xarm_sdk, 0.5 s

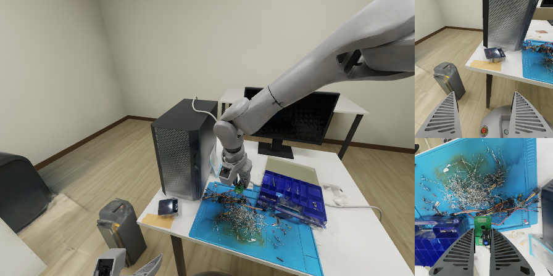R 402 -115 118, 23 -23 -94, 53 84 -7, 34. L 147 233 67, 76 2 -65, 2 -100 -1, 119. Base. Camera -115 24 641, 87 0 -50, 0 -100 0
right.set_servo_cartesian([401.5, -115.0, 117.9, -175.6, 18.7, 149.1])
right.set_gripper_position(238)
left.set_servo_cartesian([146.7, 232.6, 67.4, -178.8, -49.6, 0.0])
left.set_gripper_position(841)
base.move(0.0, 0.0, 0.0)

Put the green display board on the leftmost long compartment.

right.set_servo_cartesian([415.4, -142.3, 119.3, -175.0, 18.8, 146.5])
right.set_gripper_position(207)
left.set_servo_cartesian([146.7, 232.6, 67.3, -178.9, -49.6, 0.1])
base.move(-0.2, -0.2, 0.0)
